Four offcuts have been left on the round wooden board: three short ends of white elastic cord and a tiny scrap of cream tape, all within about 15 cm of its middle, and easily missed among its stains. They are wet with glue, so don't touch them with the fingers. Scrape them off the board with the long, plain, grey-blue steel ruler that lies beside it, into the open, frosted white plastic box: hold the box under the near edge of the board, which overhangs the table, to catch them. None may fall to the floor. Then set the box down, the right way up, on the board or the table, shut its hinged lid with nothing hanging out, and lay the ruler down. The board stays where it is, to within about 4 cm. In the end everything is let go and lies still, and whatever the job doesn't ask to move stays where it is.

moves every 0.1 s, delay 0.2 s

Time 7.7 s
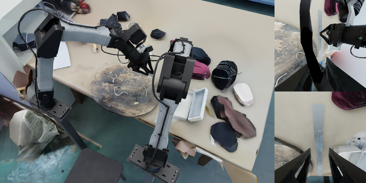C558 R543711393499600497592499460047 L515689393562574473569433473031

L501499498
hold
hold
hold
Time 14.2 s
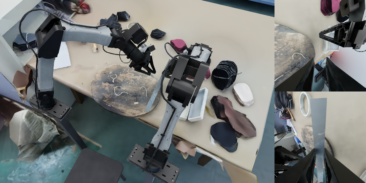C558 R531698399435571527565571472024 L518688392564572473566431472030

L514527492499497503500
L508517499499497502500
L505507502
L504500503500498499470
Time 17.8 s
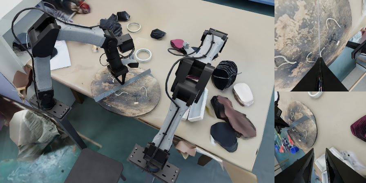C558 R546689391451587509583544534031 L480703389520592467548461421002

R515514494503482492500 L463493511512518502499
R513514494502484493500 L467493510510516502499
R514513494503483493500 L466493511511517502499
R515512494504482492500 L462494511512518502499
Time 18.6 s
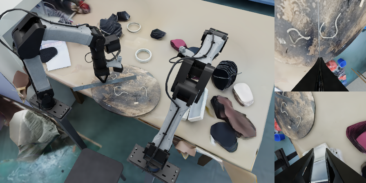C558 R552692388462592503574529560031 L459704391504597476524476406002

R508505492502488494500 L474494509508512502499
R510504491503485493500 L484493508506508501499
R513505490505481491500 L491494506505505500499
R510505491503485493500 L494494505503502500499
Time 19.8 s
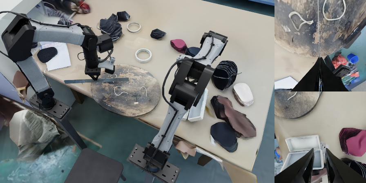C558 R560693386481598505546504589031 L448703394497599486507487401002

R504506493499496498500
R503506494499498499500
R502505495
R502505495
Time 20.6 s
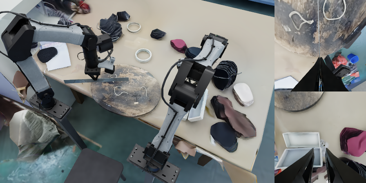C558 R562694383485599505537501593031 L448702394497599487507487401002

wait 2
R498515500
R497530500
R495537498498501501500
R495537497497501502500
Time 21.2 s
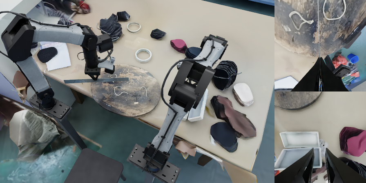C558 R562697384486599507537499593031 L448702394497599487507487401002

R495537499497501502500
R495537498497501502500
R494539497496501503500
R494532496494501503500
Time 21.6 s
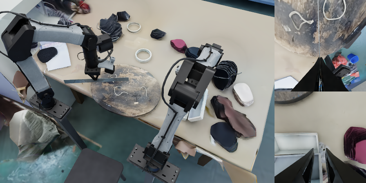C558 R563706384487599509537496593031 L448702394497599487507487401002

R494524496494501503500
R495517497495501503470
R495515498496501503470
R495515498496501503491
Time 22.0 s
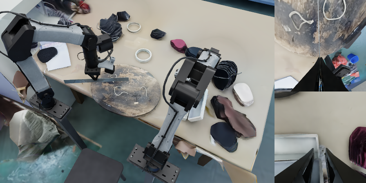C558 R562711383487599508537497593020 L448702394497599487507487401002

R494515498496501503500
R495514498496501502500
R496513498497501502500
R496513498497501502500
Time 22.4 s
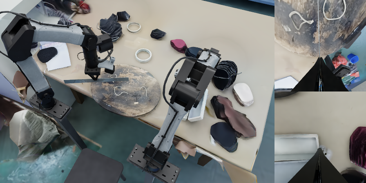C558 R562712383487599508537498593000 L448702394497599487507487401002

R496513498497501502500
R496513498497500502500
R496513498497500502500
R496513498497500502500
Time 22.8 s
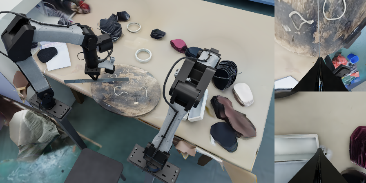C558 R562712383487599508538498593000 L448702394497599487507487401002

R496513498497500502500
R495498497497500502500
R493483496497500502500
R494477498
R487477498502506499500
R477480493504513498500
R471480487503515498500
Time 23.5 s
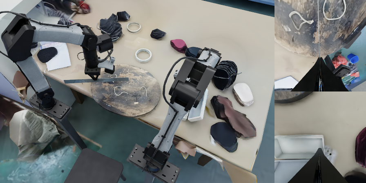C558 R560710380484599502539504592000 L448702394497599487507487401002

R469480485504517498500
R468484484504519498500
R467487481502520499500
R466488482502520499500
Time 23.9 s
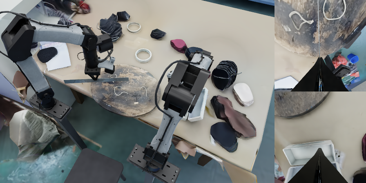C558 R551708375486599505551503586000 L448702394497599487507487401002

R467489482503521499500
R468489481503521499500
R468489481503522499500
R467490481503522499500
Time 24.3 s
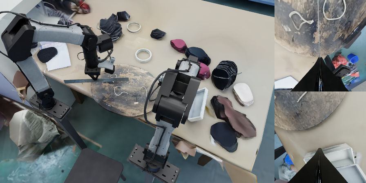C558 R538708367487599507565503576000 L448702394497599487507487401002

R468491481503522499500
R468492481503522499500
R468493481503523499500
R469493481503523499500
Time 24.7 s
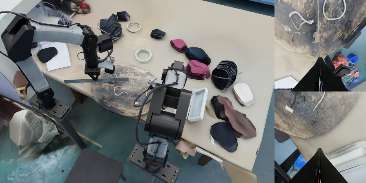C558 R526707359490599509578502562000 L448702394497599487507487401002

R470493481503524499500
R469494481503525499500
R470494482503524499500
R470495481503525499500
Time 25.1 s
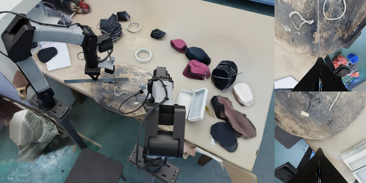C558 R514707352493599511588501548000 L448702394497599487507487401002

R470495480503526500500
R472495479502526500500
R472495479502527500500
R471496479503528500500
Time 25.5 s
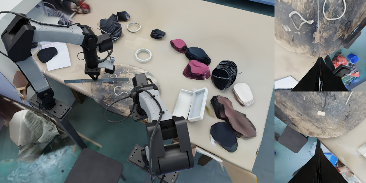C558 R502707345496599512595500532000 L448702394497599487507487401002

R473496480503528500500
R473501482503530500500
R472505483504532500500
R479505489503527500500
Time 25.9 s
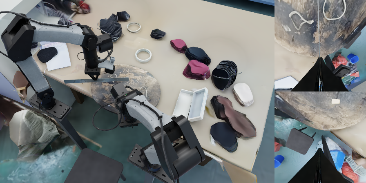C558 R491707337500599512599498514000 L448702394497599487507487401002

R483514497504528500500 L500505500
R483523503505527501500 L501509500
R489521502503521500500 L500510499
R496523503502520499500 L498513498
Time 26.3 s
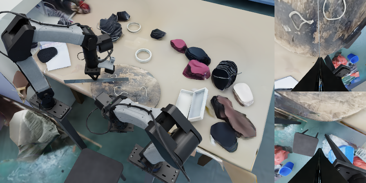C558 R483711333504599513600497493000 L448702394497599487507487401002

R496524508503519500500 L496516496498500503499
R498525508503516499500 L496516496498500503499
R504515512502513499500 L496516496498500503499
R506505517503511499500 L495516495498500503499
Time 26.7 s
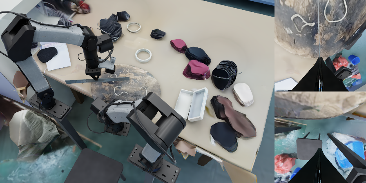C558 R479722334507599512596497470000 L449704395499599488507488401002

R507500519503508500500 L495516495498500504499
R505497519504506500500 L495515495497500504499
R502495519504505500500 L495514496498500504499
R501494518504503500500 L495513495498500503499
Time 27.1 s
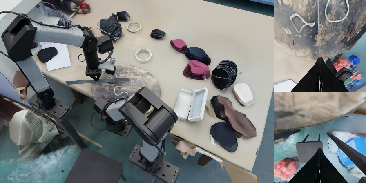C558 R481726336509599510592495460000 L449705395500599488507488401002

R499492520504503501500 L495513495498500503499
R498491521505502502500 L495513495498500503499
R497491521505502501500 L495512496498500503499
R497491518504500501500 L495512496498500504499
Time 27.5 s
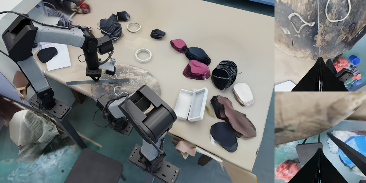C558 R484726339511599509589494455000 L449706395499599488507488401002

R495491517504500501500 L496511496498500504499
R495492514504499501500 L496511496498500503499
R495492513504499501500 L496511496498500503499
R495492512504499501500 L496511496498500503499
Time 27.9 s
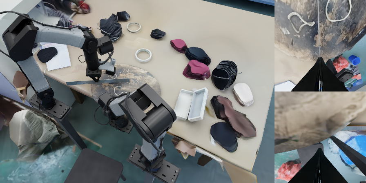C558 R484726341511599510588495454000 L449706395499599488507488401002

R495492512504499501500 L496509496498500503499
R496493510504499500500 L498505497
R499495506 L499502499
R500497503 L499502499
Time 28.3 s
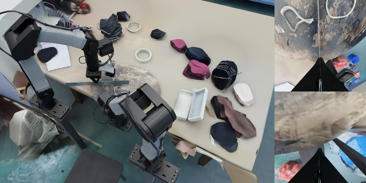C558 R483725342510599511589496454000 L448709394497599487507487401002

R500498502 L499502499
R499498501 L499501499
R499498501 L499501499
R499498501
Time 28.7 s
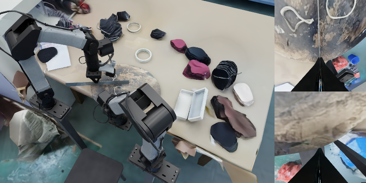C558 R483725343511599513589496454000 L448709394497599487507487401002

hold
hold
hold
hold
hold
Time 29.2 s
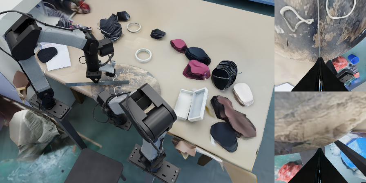C558 R483724344510599514589497454000 L448709394497599486508486401002

R500478498500500501526
R500457497500500501526
R501450505502498503516
R504456510502495503500
R517472511500488501500
R523482513499480501500
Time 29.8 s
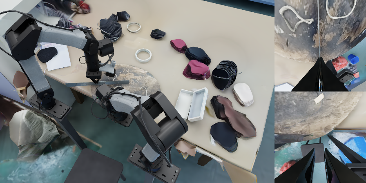C558 R485711344510599514589497455026 L448709394497599486508486401002

R528489516498474500500
R530493516498470500500
R530496516497468500500
R529496516498466501500
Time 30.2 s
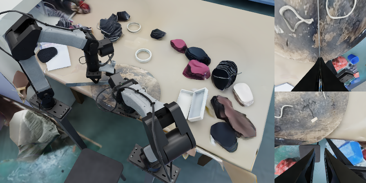C558 R495704349509598516594497466026 L448709394497599486508486401002

R527496518498465502500
R526495520499465502500
R525495521499464502500
R526498521498465502500
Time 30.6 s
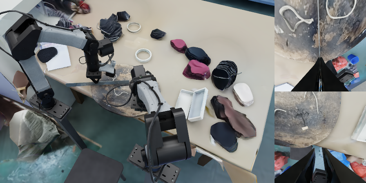C558 R508702354506599515599496490026 L448709394497599486508486401002

R526499520498465503500
R526499519498465503500
R526499519498465503500
R525500519498465504500
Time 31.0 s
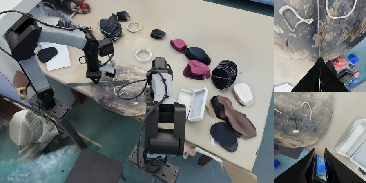C558 R519699360502599516599495514026 L448709394497599486508486401002

R526500520499466504500
R526500520499467504500
R526500521499467504500
R526501521500467504500
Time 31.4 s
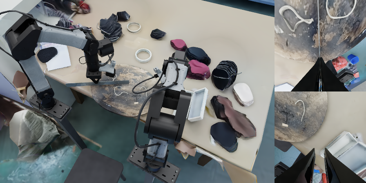C558 R533697367497599513590497544026 L448709394497599486508486401002

R527502522500468504500
R527503521500468505500
R526509521500470505500
R523514520501472505500
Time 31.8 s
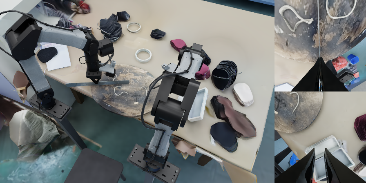C558 R544695372494599511576497565026 L448709394497599486508486401002

R516516516500477505500
R510518512500481505500
R507518510500485505500
R505518508500488505500
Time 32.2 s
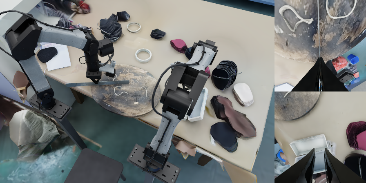C558 R556696379491599508555498584026 L448709394497599486508486401002

R503518507499491505500
R501516506499492505500
R500516506499494505500
R500515505499494505500
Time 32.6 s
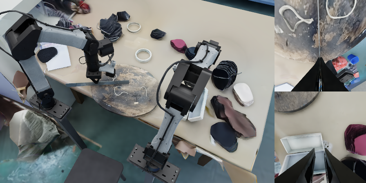C558 R559699381491599507546498589026 L448709394497599486508486401002

R501516504499495505500
R501516504499495505500
R499514503499497506500
R496513502499498505500
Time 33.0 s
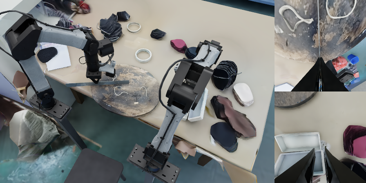C558 R562701382490599507540498592026 L448709394497599486508486401002

R495511501499499505500
R494511501499499506500
R494511501499499506500
R494511501499500505500
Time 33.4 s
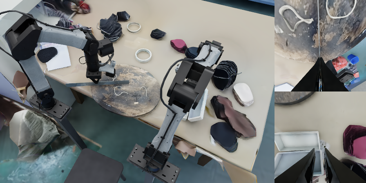C558 R563702383490599506538498592026 L448709394497599486508486401002

R494509500499500504500
R496506500499500503500
R497504500
R498503499
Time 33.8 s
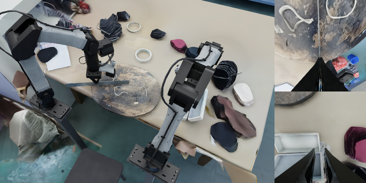C558 R562704383487599506538500593026 L448709394497599486508486401002

hold
hold
hold
R500508499
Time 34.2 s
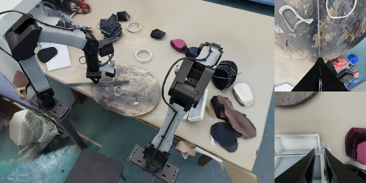C558 R561705383485599505538501593026 L448709394497599486508486401002

R500515499
R499518497
R497520495
R498520495
R498518496
R498517496
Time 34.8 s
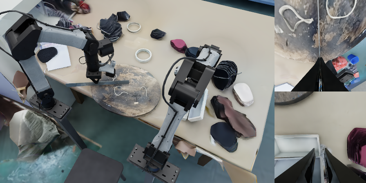C558 R561708383486599506538500593026 L448709394497599486508486401002

R498513496
R498513496
R498513497
R498515496
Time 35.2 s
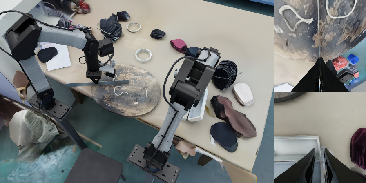C558 R561711383486599506538500593026 L448709394497599486508486401002

R498513496
R498510496
R498508496
R498507497
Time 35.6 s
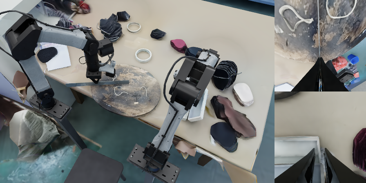C558 R561713383485599506538500593026 L448709394497599486508486401002

R498507496
R499505497499500500474
R499503498499500500474
R500501499500500500493
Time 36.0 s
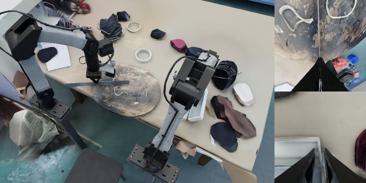C558 R561715382485599505538501593017 L448709394497599486508486401002

hold
hold
hold
hold
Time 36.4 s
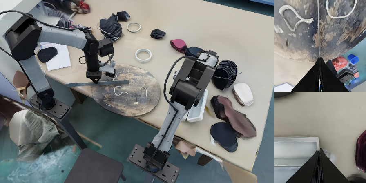C558 R561715382485599505538501593003 L448709394497599486508486401002

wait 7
R499490499
R499480499
R495469498
R492458500
R497460507506500497498
R502464512508500495498
R503472513507500496498
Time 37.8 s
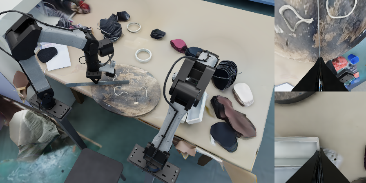C558 R558713378481598499537508592003 L448709394497599486508486401002

R502476511506500497498
R502476512506500497498
R502477512506500496498
R501480510505500497498
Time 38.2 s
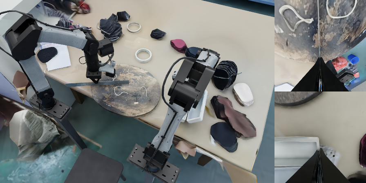C558 R558710378482598500538506592003 L448709394497599486508486401002

R500486506503501498498
R500494502
hold
hold
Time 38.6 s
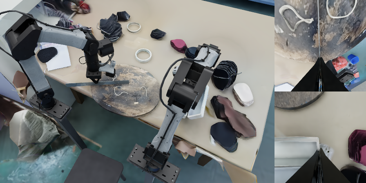C558 R559705381485599505538501593003 L448709394497599486508486401002

hold
hold
R488501491500506500498
R476501483500512500498
R469502477500515500498
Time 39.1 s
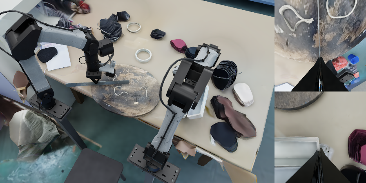C558 R558704381485599505539501592003 L448709394497599486508486401002

R466504475499518501498
R465507473498520502498
R467509473497520502498
R467509473497521502498
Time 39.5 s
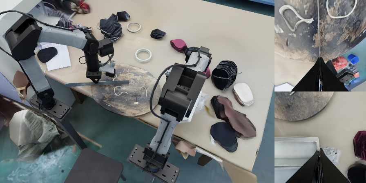C558 R550703376488599509548498588003 L448709394497599486508486401002

R467509473497523502498
R469509473497522501498
R469509473497523501498
R469510472497523501498
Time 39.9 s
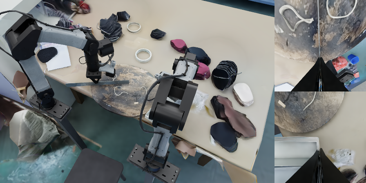C558 R536703368489599512565498576003 L448709394497599486508486401002

R471510473497522501498
R471510473497523500498
R470510472497524500498
R472510473497524500498
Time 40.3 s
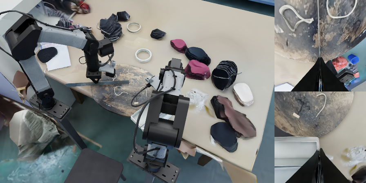C558 R524703360491599514578498563003 L448709394497599486508487401002

R473510474497525500498
R473511474497526500498
R475511474497525500498
R475511474497526499498
